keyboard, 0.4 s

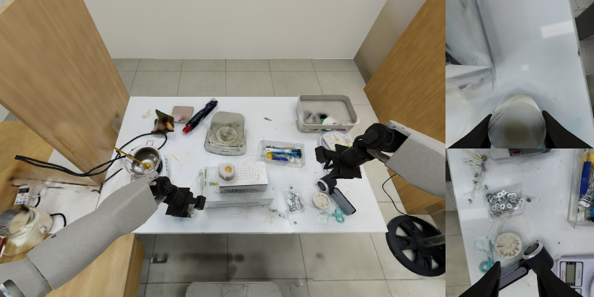R 349 653 319, -26 97 2, 9 0 100, 34. L -124 830 249, 36 93 -7, -20 0 -98, 45. Base. Head 0 58. Camera 856, 0 85 53, 100 0 0

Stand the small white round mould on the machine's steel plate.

L> d7 r12 s5 e1 x14
